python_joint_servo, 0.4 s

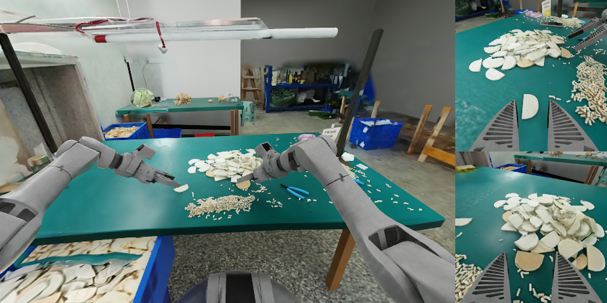R joints -54 -15 -18 -99 7 -72 25, 457 -58 61, 64 42 -64, 55 -84 1, 91. L joints 42 44 23 -63 -10 27 -70, 436 270 62, 44 -61 -66, -81 -58 0, 61. Base. Camera -241 22 520, 90 1 -43, 0 -100 -3
right.servo_j([-0.936, -0.260, -0.321, -1.734, 0.115, -1.249, 0.444])
right.gripper.move(0.091)
left.servo_j([0.729, 0.772, 0.403, -1.104, -0.167, 0.468, -1.222])
left.gripper.move(0.061)
base.move(0.000, 0.000, 0.000)

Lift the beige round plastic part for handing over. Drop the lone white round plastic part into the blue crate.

right.servo_j([-0.940, -0.220, -0.320, -1.711, 0.105, -1.244, 0.407])
right.gripper.move(0.092)
left.servo_j([0.701, 0.793, 0.489, -1.080, -0.237, 0.447, -1.182])
left.gripper.move(0.062)
